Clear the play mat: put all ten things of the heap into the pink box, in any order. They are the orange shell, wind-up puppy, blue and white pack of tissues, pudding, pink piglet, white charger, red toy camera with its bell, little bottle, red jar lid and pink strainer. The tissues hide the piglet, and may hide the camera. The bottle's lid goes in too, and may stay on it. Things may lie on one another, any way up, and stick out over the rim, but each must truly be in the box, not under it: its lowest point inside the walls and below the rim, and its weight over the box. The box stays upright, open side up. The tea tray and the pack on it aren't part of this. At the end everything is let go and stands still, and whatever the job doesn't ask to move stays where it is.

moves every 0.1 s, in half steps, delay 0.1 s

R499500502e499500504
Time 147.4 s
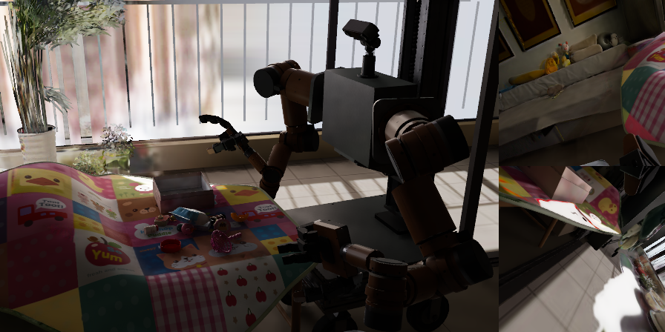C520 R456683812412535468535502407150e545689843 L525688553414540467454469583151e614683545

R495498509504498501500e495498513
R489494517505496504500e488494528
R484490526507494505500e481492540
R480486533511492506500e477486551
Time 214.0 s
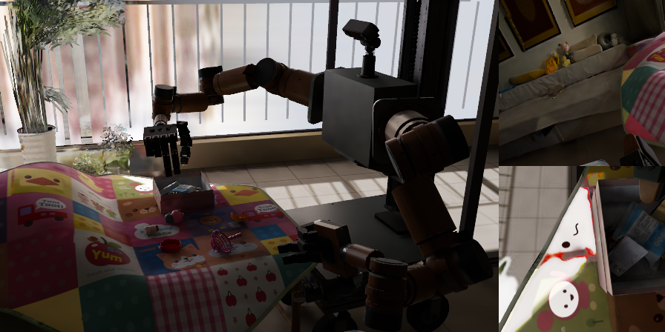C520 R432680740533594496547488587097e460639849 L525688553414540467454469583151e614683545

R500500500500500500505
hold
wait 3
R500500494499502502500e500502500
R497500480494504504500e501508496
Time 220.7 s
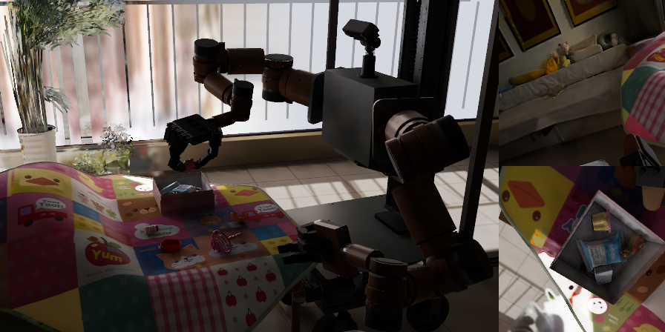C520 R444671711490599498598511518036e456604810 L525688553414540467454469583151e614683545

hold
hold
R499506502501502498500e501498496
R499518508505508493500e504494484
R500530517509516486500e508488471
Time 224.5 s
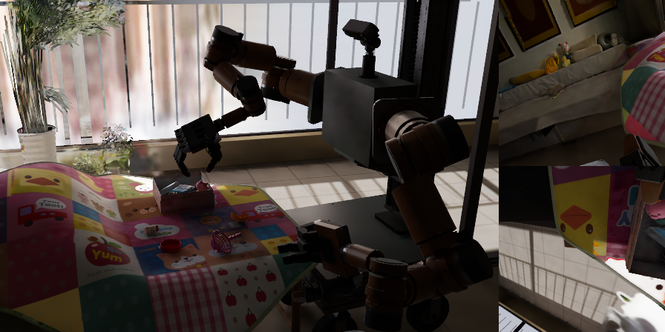C520 R453681734522594524592488463071e468589787 L525688553414540467454469583151e614683545

hold
hold
R497500490496500499500e497502501
R490504462490496498500e499508497
R480506427483492500500e499518491
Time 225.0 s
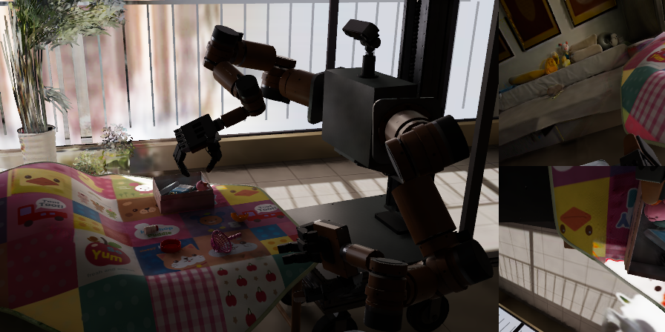C520 R451681727522596519593486465071e468591786 L525688553414540467454469583151e614683545

R471506398478490503500e499528485
R463506378471488504500e499536480
R455502365468484506500e499542480
R450498363471480509500e500546481
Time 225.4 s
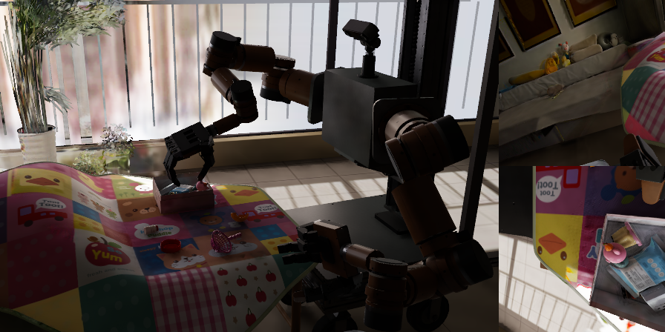C520 R444682703518598502596483478071e468597783 L525688553414540467454469583151e614683545

R446496368472478513500e501550479
R444498378476476515500e503554480
R445504393481474517500e504556482
R448514413488474517500e506558483
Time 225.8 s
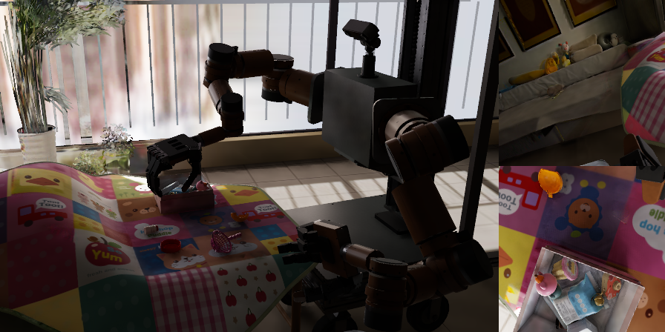C520 R432680676508599485600492499071e469608779 L525688553414540467454469583151e614683545

R454526434496474518500e507556486
R459538453502476518500e511554487
R466552471509478516500e513552488
R473560486512480513500e512548491
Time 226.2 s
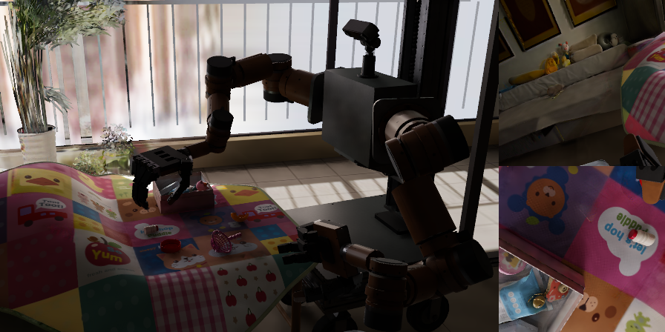C520 R422689664496599488598506520071e471620776 L525688553414540467454469583151e614683545

R479560499513484511500e511540493
R483556507514486509500e510532495
R488544509513490505500e508524496
R494528506508496503500e504514499
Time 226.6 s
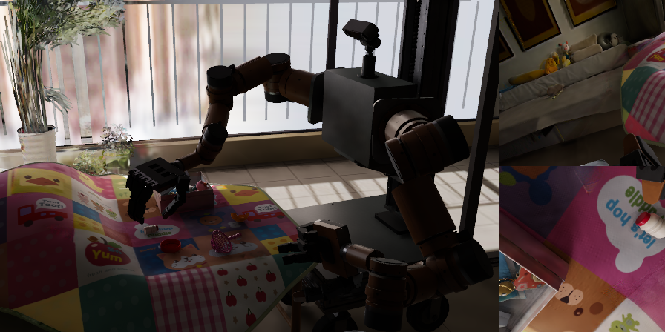C520 R419699665491600496595509530071e472626775 L525688553414540467454469583151e614683545

R499510502e503506499
hold
hold
hold
